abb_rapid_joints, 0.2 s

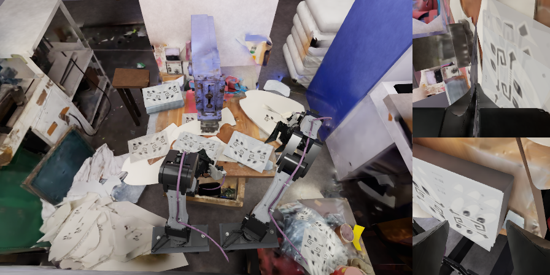R joints -35 137 108 -66 -32 -7, 379 -299 80, 25 47 -85, -42 -74 -53, 69. L joints -12 115 19 69 20 94, 375 29 61, 75 -51 -42, -39 16 -91, 1. Camera -93 26 1014, 50 -1 -87, -5 -100 -2
T_ROB_R: MoveAbsJ [-35.2,136.5,108.4,-66.1,-31.9,-7.0], vmax, fine, tool0;
T_ROB_R: g_MoveTo 68.6;
T_ROB_L: MoveAbsJ [-12.0,114.9,19.4,69.2,19.8,94.4], vmax, fine, tool0;
T_ROB_L: g_MoveTo 0.6;

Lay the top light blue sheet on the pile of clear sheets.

T_ROB_R: g_MoveTo 67.7;
T_ROB_L: MoveAbsJ [-11.8,112.8,20.3,65.8,19.9,94.5], vmax, fine, tool0;
T_ROB_L: g_MoveTo 20.2;
